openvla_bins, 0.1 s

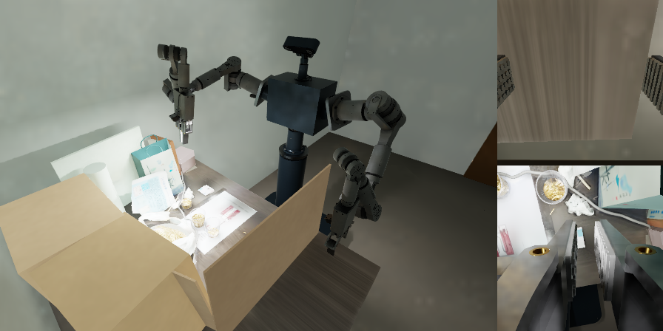R -268 -109 1000, -14 84 52, -62 -48 62, 12. L 306 275 839, 5 82 57, 67 -45 59, 81. Camera 779, 0 -83 -56

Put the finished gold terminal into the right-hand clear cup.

135 145 130 128 150 137 45 128 128 128 128 128 128 255
